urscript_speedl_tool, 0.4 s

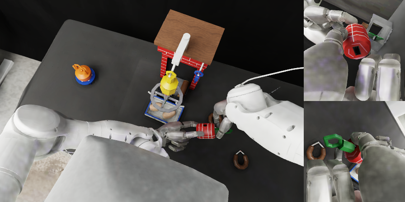R 231 721 132, 7 82 -57, -24 -55 -80, 31, tips -47 -78 196, -45 -115 195, -22 -77 96, -3 -81 91, 17 -87 82. L 172 738 129, 94 -26 -21, 33 86 40, 50, tips -47 74 197, -47 135 197, -17 82 97, 2 84 90, 22 86 82. Camera 875, 0 95 32, 100 0 0

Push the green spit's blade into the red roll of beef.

speedl(in_tool([0.036, 0.000, -0.060, 0.00, 0.00, 0.00]), a=5) # right
rq_move(164) # right
set_thumb([0.000, 0.000, 0.000]) # right
set_index([0.000, 0.000, 0.000]) # right
set_middle([0.000, 0.000, 0.000]) # right
set_ring([0.000, 0.000, 0.000]) # right
set_little([0.000, 0.000, 0.000]) # right
speedl(in_tool([0.000, 0.001, -0.001, 0.00, 0.00, 0.00]), a=5) # left
rq_move(243) # left
set_thumb([0.000, 0.000, 0.000]) # left
set_index([0.000, 0.000, 0.000]) # left
set_middle([0.000, 0.000, 0.000]) # left
set_ring([0.000, 0.000, 0.000]) # left
set_little([0.000, 0.000, 0.000]) # left
